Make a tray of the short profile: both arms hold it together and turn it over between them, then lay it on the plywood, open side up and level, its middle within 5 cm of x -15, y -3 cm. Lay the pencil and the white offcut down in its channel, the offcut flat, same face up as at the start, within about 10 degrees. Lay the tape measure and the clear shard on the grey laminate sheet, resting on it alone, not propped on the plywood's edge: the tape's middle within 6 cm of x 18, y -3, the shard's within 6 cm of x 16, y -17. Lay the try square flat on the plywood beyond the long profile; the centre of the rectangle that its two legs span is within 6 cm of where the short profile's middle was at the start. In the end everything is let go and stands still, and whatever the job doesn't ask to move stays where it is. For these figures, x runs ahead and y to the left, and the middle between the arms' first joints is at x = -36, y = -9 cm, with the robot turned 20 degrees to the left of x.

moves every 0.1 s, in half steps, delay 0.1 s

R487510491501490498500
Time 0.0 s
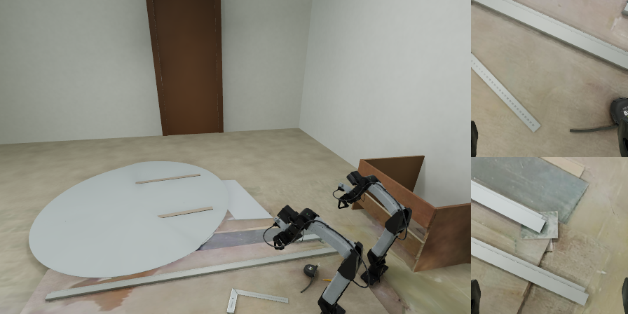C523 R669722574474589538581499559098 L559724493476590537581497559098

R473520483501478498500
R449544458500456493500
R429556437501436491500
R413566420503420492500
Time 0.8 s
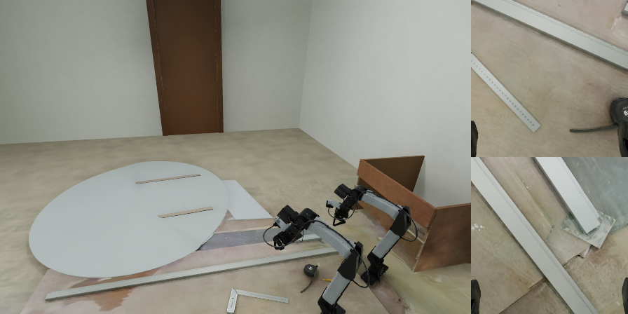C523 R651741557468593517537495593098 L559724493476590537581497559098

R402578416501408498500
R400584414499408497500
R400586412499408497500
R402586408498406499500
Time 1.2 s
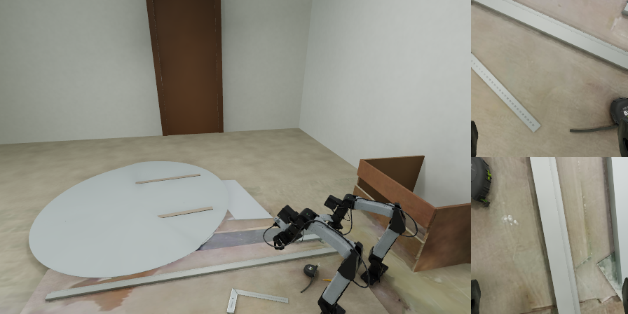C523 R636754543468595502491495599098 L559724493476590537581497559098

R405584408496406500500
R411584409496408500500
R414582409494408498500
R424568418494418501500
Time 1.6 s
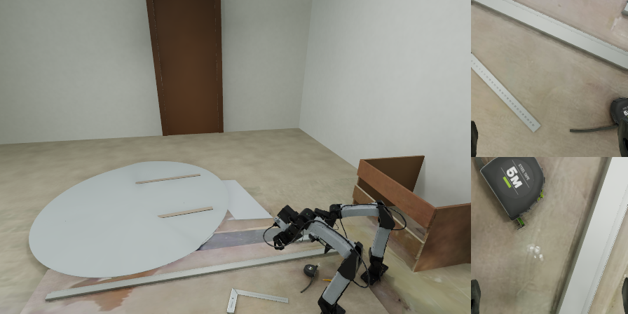C523 R622770530476596487447498585098 L559724493476590537581497559098

R430552428493426503500
R446530446494444506500
R461518458495456504500
R481508471493472503500
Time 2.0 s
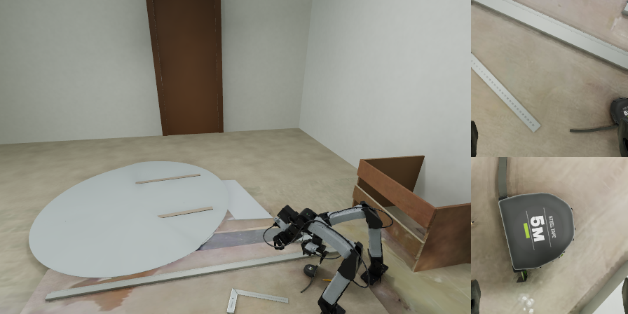C523 R611780521482596479421499562098 L559724493476590537581497559098

R492500478493482500500
R501498484493490500500
R500496486494494498500
R503496485492494497500
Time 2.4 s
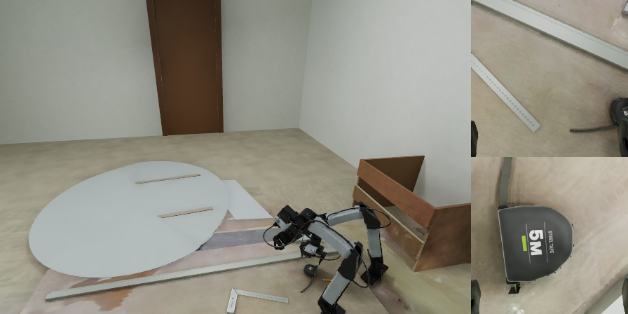C523 R609781519482596478417497556098 L559724493476590537581497559098

R503498485492496497500
R504498486493496496500
R507500490496498495500
R507500493
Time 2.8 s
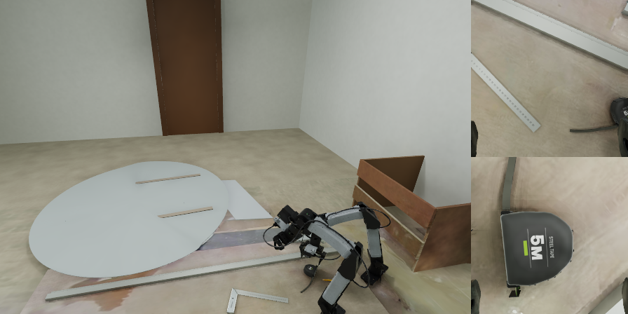C523 R609780518482595476416498554098 L559724493476590537581497559098

R505500496
hold
hold
hold
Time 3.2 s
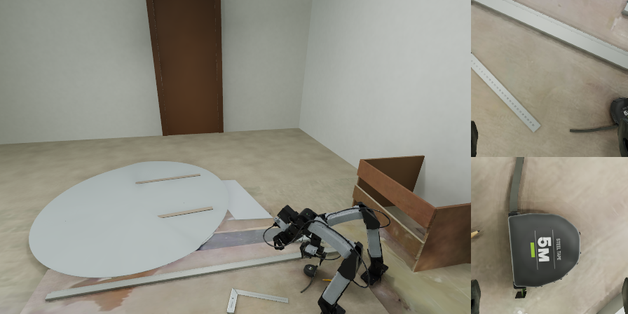C523 R610781517484595475416500554098 L559724493476590537581497559098

hold
R492520495501498503500
R486540489501494506500
R484562480501494506500
R490580479
R496570483500498500500
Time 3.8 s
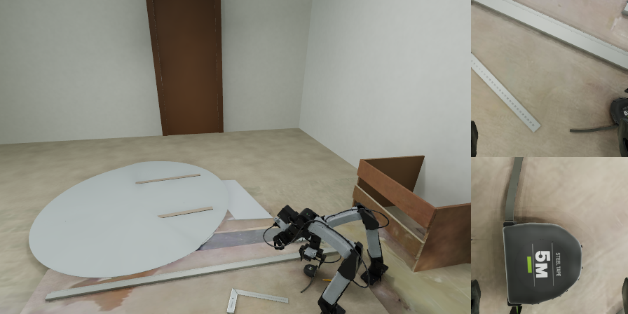C523 R608786515484595474414499551098 L559724493476590537581497559098

R498554489500502500500
R498530496
R498518499
R502512501
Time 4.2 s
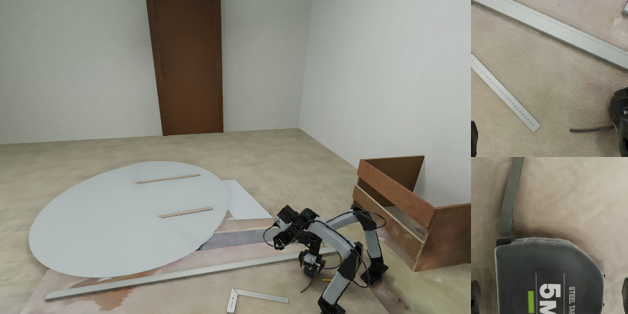C523 R608792513485595474414500550098 L559724493476590537581497559098

R503512502
R506512502
R506512502
R506510502
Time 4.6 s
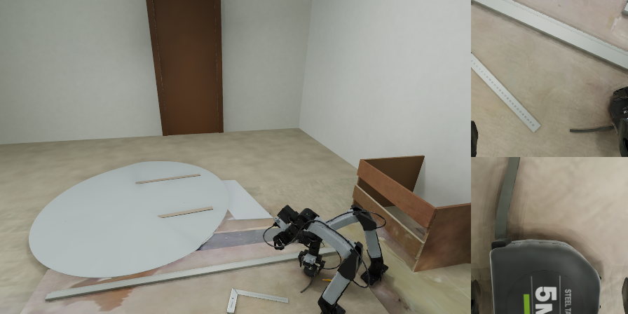C523 R608793513484595474414499551098 L559724493476590537581497559098

R503506502
hold
hold
hold
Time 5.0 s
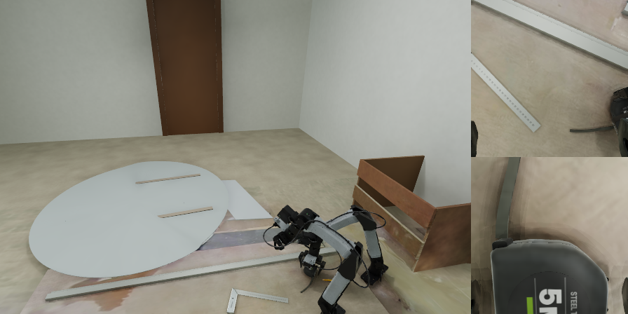C523 R608794513484595474414500551098 L559724493476590537581497559098

hold
R502500501501500498460
R502500501501500498460
R502500501500500500475
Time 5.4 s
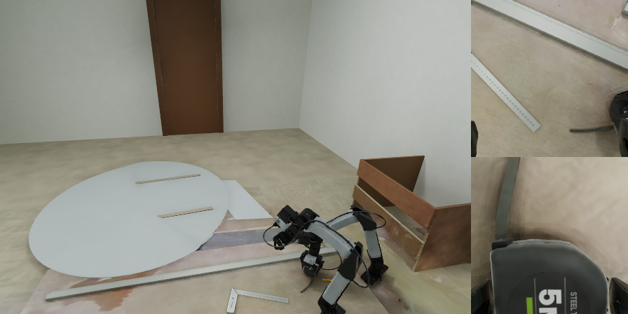C523 R608794513484595474414499552064 L559724493476590537581497559098

R502498501501500498491
R502498501501500498492
R503500499501500498492
R510480499500500496490
R516460498500500493490
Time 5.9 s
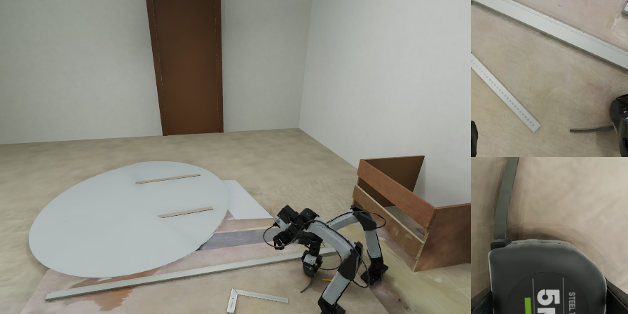C523 R608794513484595474414499552064 L559724493476590537581497559098

R513428513499504494490
R500398526500508500490
R479400570501520510490
R473414609504532517490
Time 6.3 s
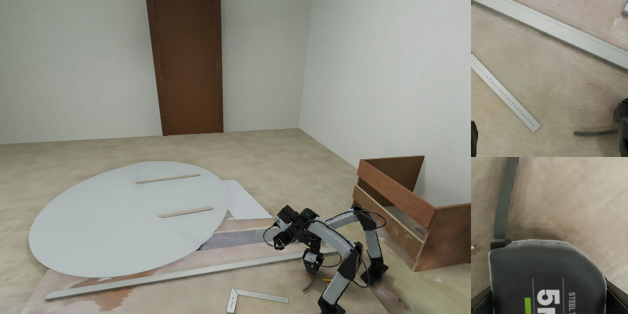C523 R610789515490596474415505553064 L559724493476590537581497559098

R476440644505544515490
R479458658503550514490
R475468665504552512490
R473480668504552512490
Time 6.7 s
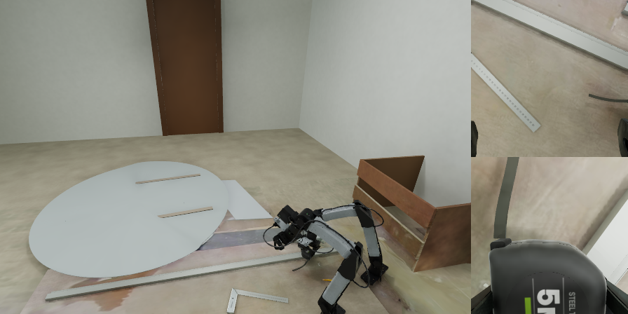C523 R608782537480596479431501572064 L559724493476590537581497559098

R474488666503552509490
R475486665503554509490
R474482666503554509490
R476480666505554508490
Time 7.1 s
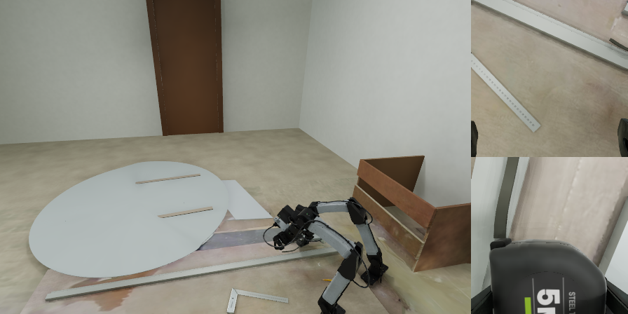C523 R605784568473595488458500591064 L559724493476590537581497559098

R477482661505554508490
R480482656505552508490
R480496635505546508490
R478508619505540508490
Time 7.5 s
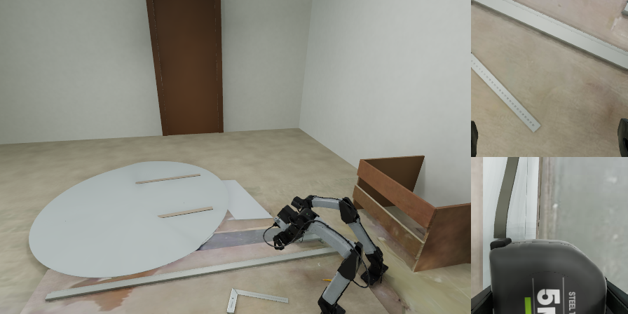C523 R603785591469595496481498598064 L559724493476590537581497559098

R482544579502526504490
R484572551501518503490
R489576524499508502490
R486566515501504503490
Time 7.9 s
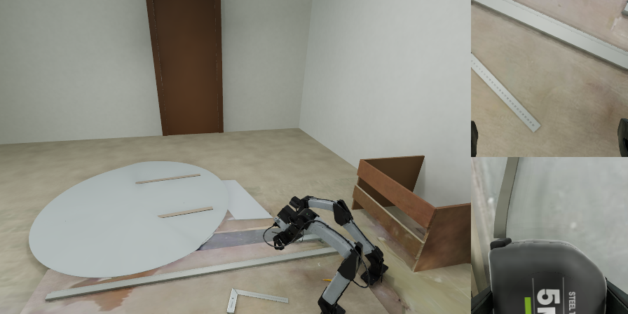C523 R603796602471596498496501600064 L559724493476590537581497559098

R486542515
R485526516506502506490
R483506515506500506490
R482504517507500507490
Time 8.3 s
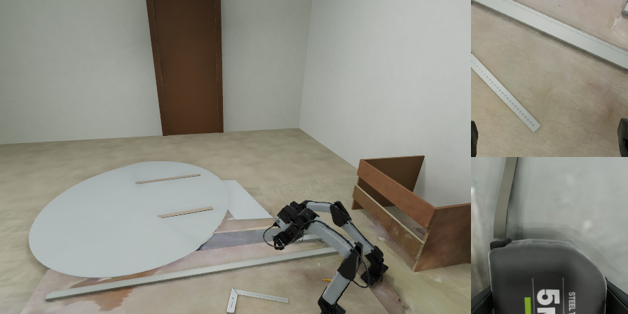C523 R604804602473596496497503600064 L559724493476590537581497559098

R482504517507500507490
R484504518507500507490
R483504515507500507490
R483504515507500507490
R485504516506500506490
R485504516506500506490
R485504516506500506515 L493492519507494512471
R485504516507500507515 L483482537515486521471
R486502515506500506511 L487472572533474531484
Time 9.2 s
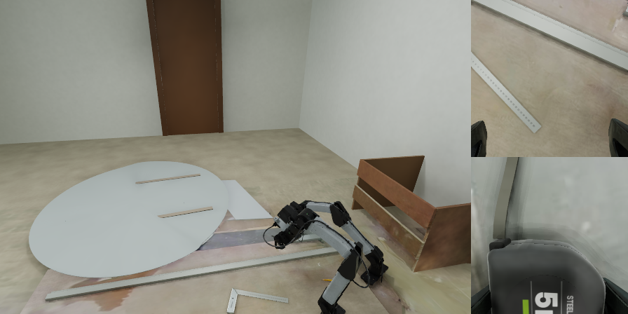C523 R602806603472596498497502600077 L559724495473589538580499559070

R494490506 L489460595550464537500
R501466498 L496454609565456535500
R505448496 L493446614579452529500
R504410493500500504500 L490442612587452520500
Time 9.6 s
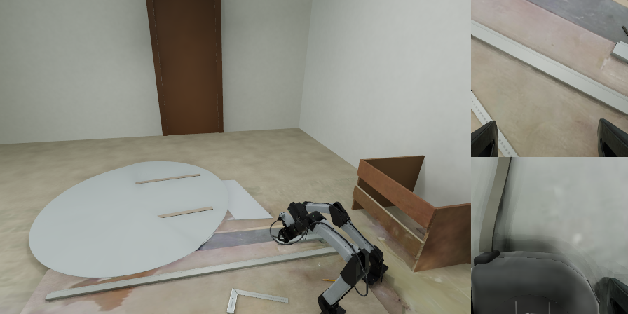C523 R602806604471596498497501600077 L563722510457574552574497567070

R502372494502500508500 L489438609594454513500
R510360488501498520500 L492434604598458506500
R520358480501494532500 L495430599602464501500
R541382462497492541500 L497426593603470495500
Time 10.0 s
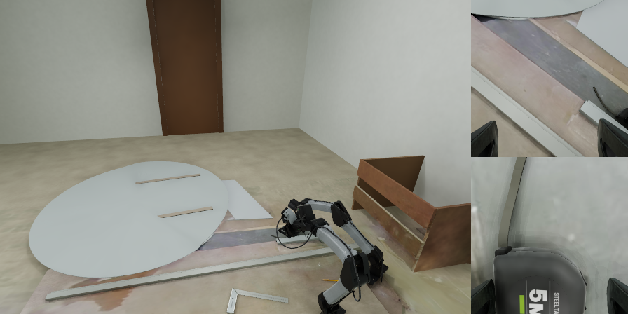C523 R602795602466594498497500600077 L565721527445550567563473572070

R558414459494488546500 L499424590604474491500
R570444450492486549500 L501432587601480484500
R569456445492482552500 L503444583597484479500
R572454437496482557500 L503456569583488478500
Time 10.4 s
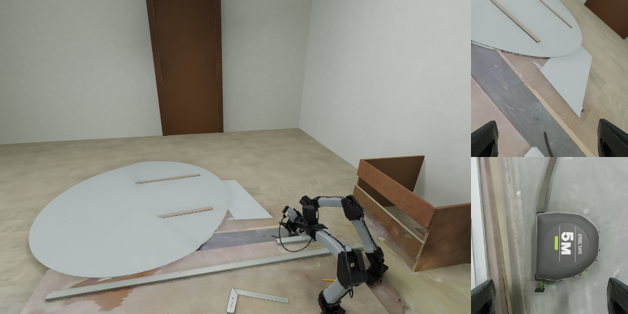C523 R613789597451587494496505600077 L567717539441527576555445562070

R571446434502480563500 L505458558575492477500
R568446439507482559500 L503466543558494480500
R561448446509484553500 L502478530544496483500
R543458456509486541500 L500486514528496490500
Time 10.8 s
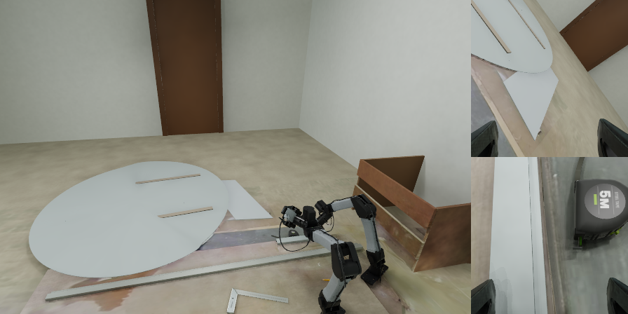C523 R628788588432573490491506599077 L568716549441510580546423544070

R533466457507488530500 L500490504518498495500
R516470468505490522500 L500492500511498498500
R507470474503492514500 L500496500508498498500
R501470479501494510500
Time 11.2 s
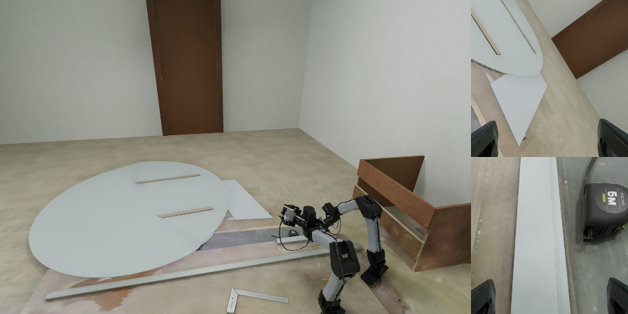C523 R632787585424564490488501599077 L568714550440505580543418538070

R502474478500494507500
R505474477498496506500
R505476477498496506500
R504480479497496505500
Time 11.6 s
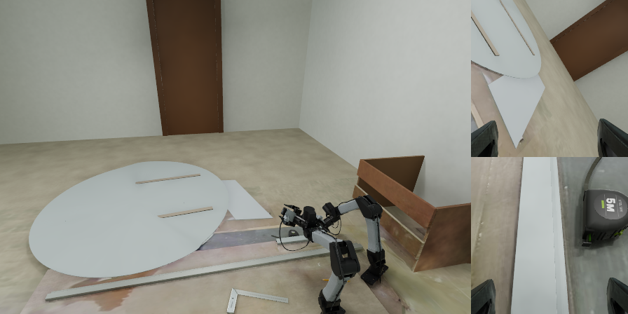C523 R632785585423563490487500599077 L568714550440504580543417537070

R503490485
R505500489
R504504493
R503504495
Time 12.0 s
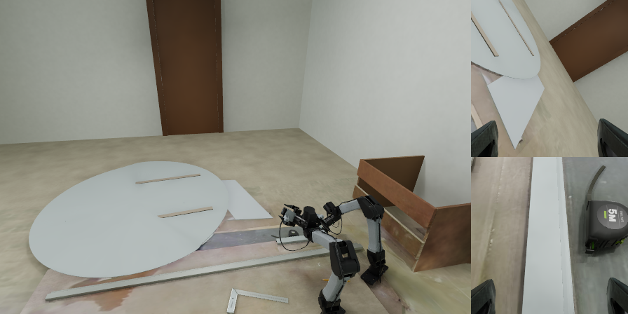C523 R633783583421561488485500599077 L568714550439504580543417536070

R501504498
hold
hold
hold
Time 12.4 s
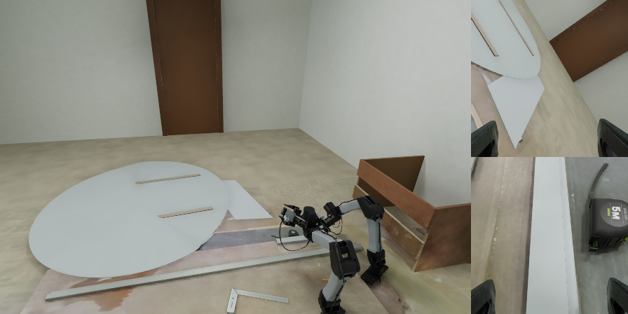C523 R633783583422561488485501599077 L568714550439504580543417536070

R491518506504502500500
R482532510506502502500
R478552508
R476566508
R478566500498502496500
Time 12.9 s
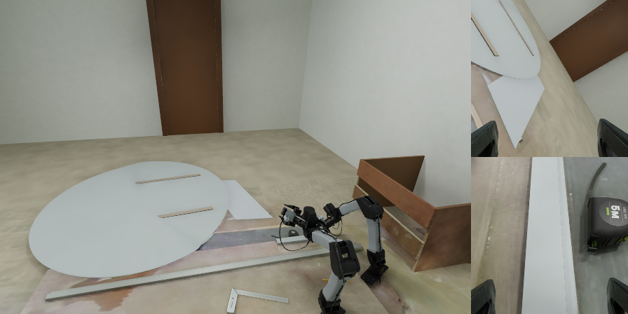C523 R632786583421560489486498599077 L568714550439504580543417536070

R485556497496502495500
R488536504
R494526506
R497522505
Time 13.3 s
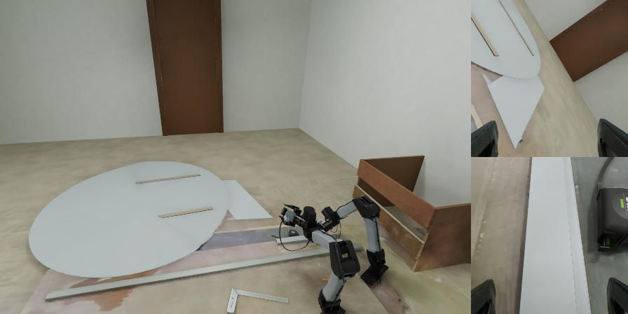C523 R630792582421560488485500599077 L568714550439504580543417536070

R498522503
R497522501498504496500
R499522502496504495500
R499520502498502496500
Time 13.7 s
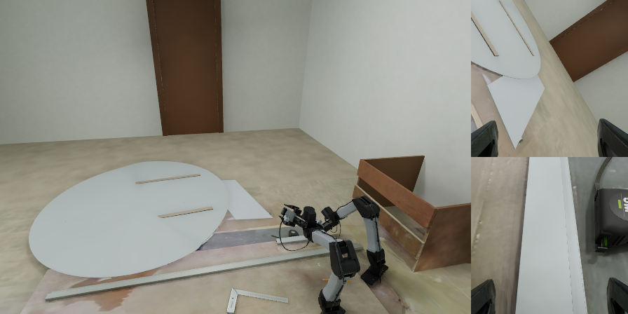C523 R630793582420560489486500599077 L568714550439504580543417536070

R499512502
R498504503
R498498503
hold
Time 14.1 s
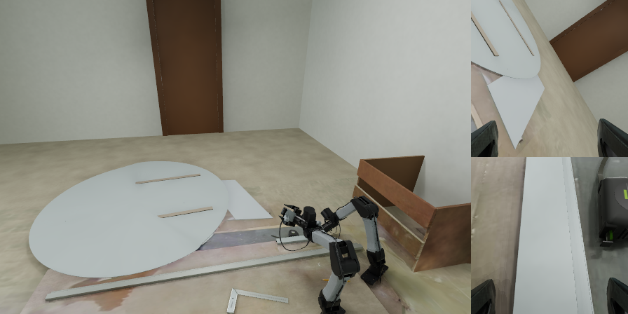C523 R629795582421561489486501599077 L568714550439504580543417536070

hold
hold
R499498502500500500460
R499498502500500500460
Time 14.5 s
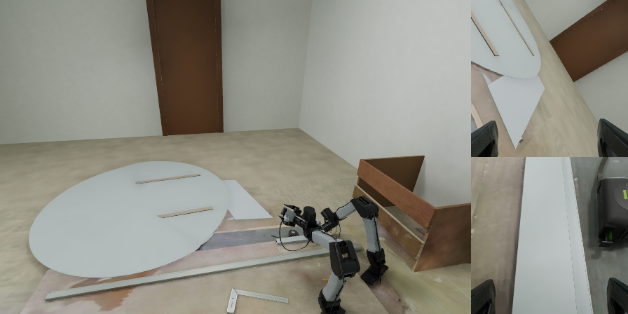C523 R629795582421561489486501599060 L568714550439504580543417537070

R499498502500500500476
R499498502500500500491
R499498502500500500491
R500498500500500500491
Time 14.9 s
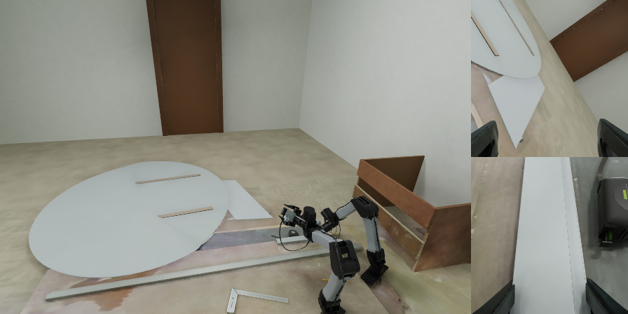C523 R629795582421561489487501599045 L568714550439504580543417537070

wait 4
R503482495497500498490
R505464489493500496490
R504416491491504496490
R501372491491506499490
R495330497491514503490 L502486508513500499500
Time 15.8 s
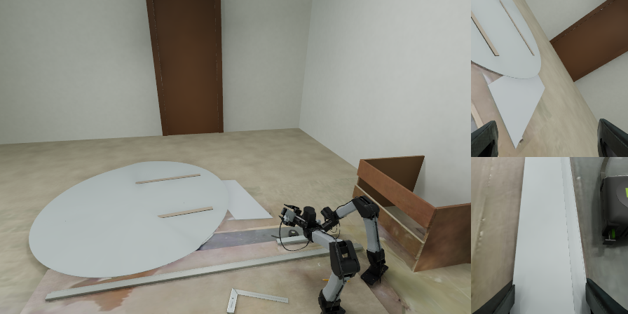C523 R630789581424563487488507599044 L568714550439504580543417537070

R487310501487522506490 L504474517527500496500
R489314495477528506490 L508464536551502488500
R489324491470532507490 L509456549571504479500
R490330489464534508490 L511452560585508472500
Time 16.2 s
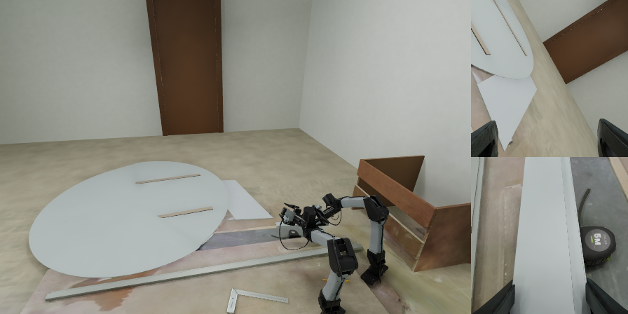C523 R628763584420560493498508600044 L569714554440498580540413528070

R490328489463536509490 L514446564593510467500
R490324489465536511490 L515432565600514462500
R490322489465534511490 L515416565609518461500
R493326488465532513490 L515410565613522458500
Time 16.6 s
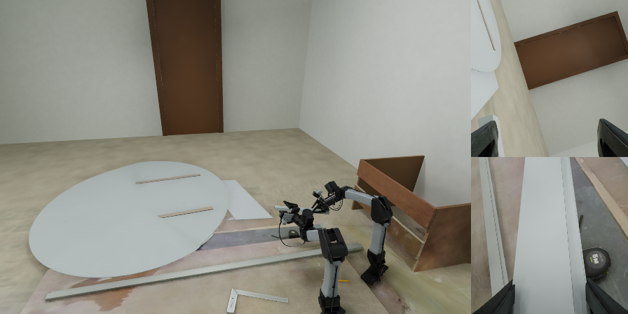C523 R625738585417556498514524596044 L571718568442482580526403497070

R493332488467532514490 L515420565613526458500
R494364491468526513490 L517432566608530458500
R492388495472522510490 L517440563603534459500
R492428502476516508490 L515446557596536462500
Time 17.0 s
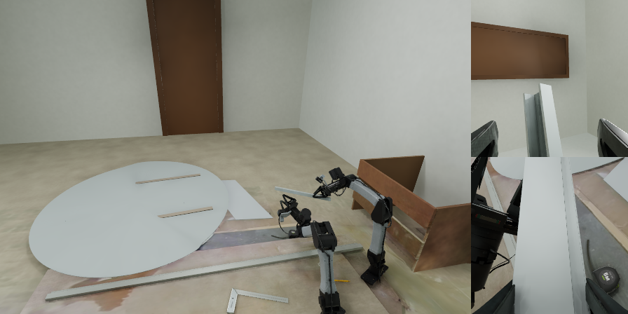C523 R623710585413550505525536590044 L574713583444457571505413451070

R493452503481512507490 L513452554588536464500
R496476502488508504490 L511460543573532471500
R497482501495504504490 L512470534558528476500
R497486501 L508476522544522483500
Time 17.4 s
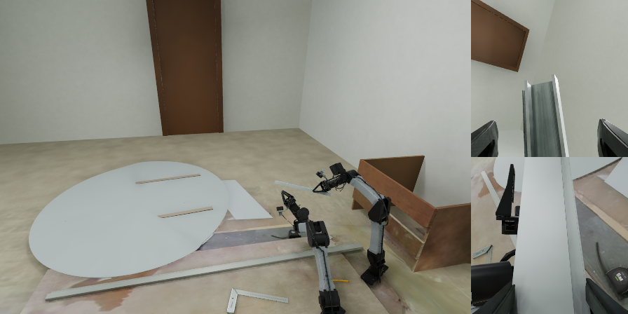C523 R622704585413549505531546583044 L576709595446439558481441421070

R496486502505500503490 L506480513535518487500
R495484504507498504490 L501484506523512491500
R495484504508498505490 L500490500515508495500
R495486504508498505490 L501492498509506497500
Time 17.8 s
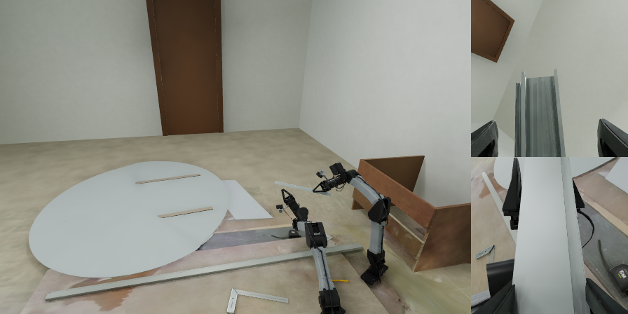C523 R622704585413549505531547583044 L576708597446435554474451417070

R496488502507498504490 L501492498508504498500
R498490503507498504490 L501492498506504499500
R497492501 L501492498506504499500
R498494499 L500494500506504499500
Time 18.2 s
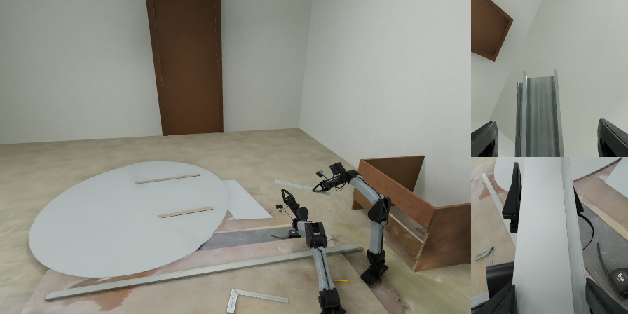C523 R622703586412548506531546583044 L576707597446435554473453416070

R499496497 L500494500
R500498496 L502496501
R500500496
R502500494
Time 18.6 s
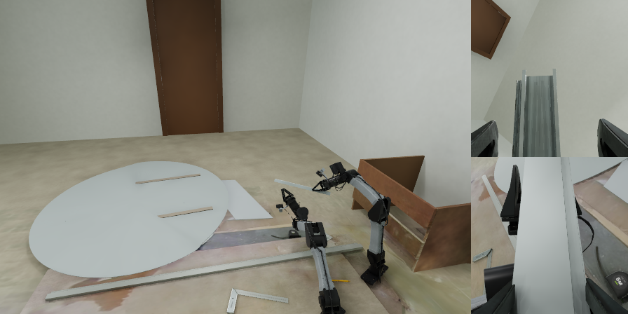C523 R622702586412547506530545584044 L576706597446434553472455415070

R502500494
R502500497
R502498497
R502496497
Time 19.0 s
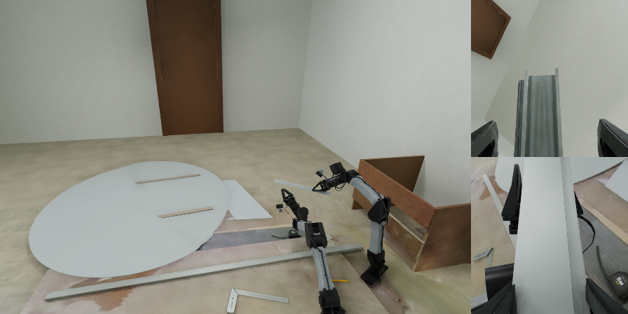C523 R622703586412547506530545584044 L577707597446434553472455415070

R502498497
R502498497
R502498497
hold
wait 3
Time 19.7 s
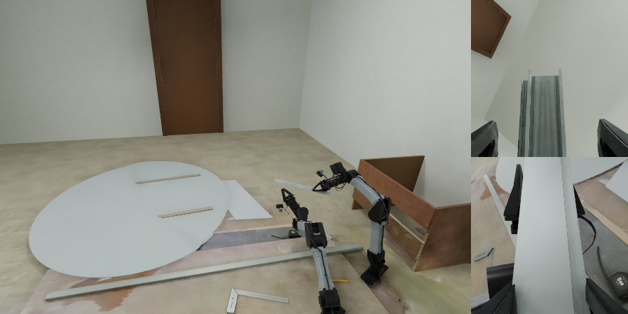C523 R622702585412547506529545585044 L577707597447434553471455415070

hold
L494496513497500501500
L489492524494500501500
L483482534
L480476539493500500500
L477480535494500498500
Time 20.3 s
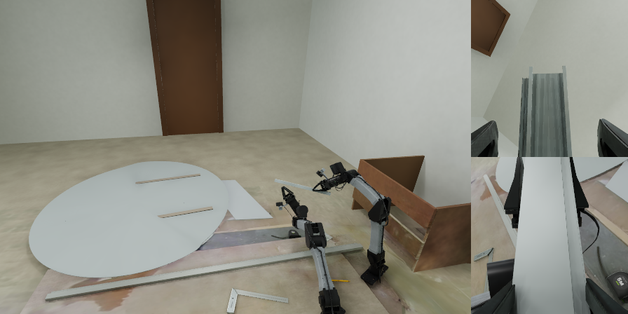C523 R622702585412547506529545585044 L577703600448433553471456415070

L474488529494498498500
L479498522494498498500
L481502519494498498500
L486506515494500498500
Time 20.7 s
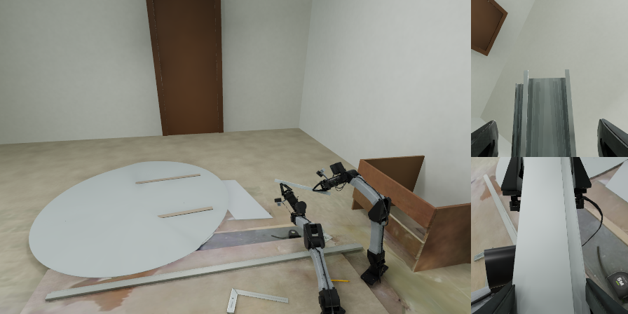C523 R622702585412547506529545585044 L575699603447432552472457415070

L487506509
L490506505
L489506502
L489504502
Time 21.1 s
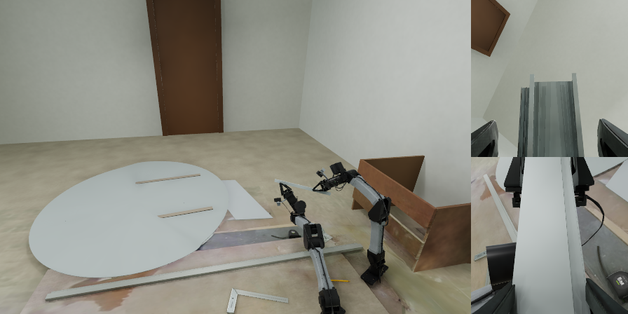C523 R622702585412547506529545584044 L574699604448433553471456415070

L489504502
L492504502
L494504501
hold
hold
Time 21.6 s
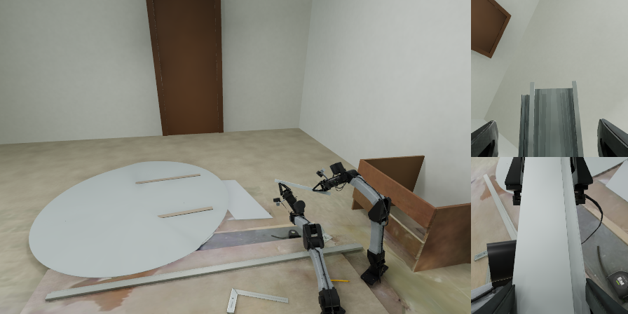C523 R622702585412547506529545584044 L573700604447434553471455415070

hold
L500500500500500500460
L500500500500500500460
L500500500500500500474
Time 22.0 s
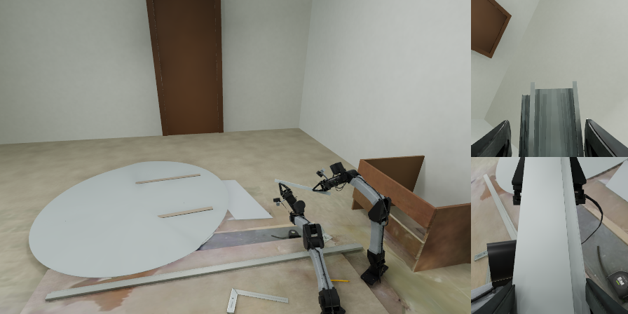C523 R622702586412547507530545584044 L573700604447434553471455415036

L502502501498500499490
L502502501498500499491
L502502501498500499491
hold
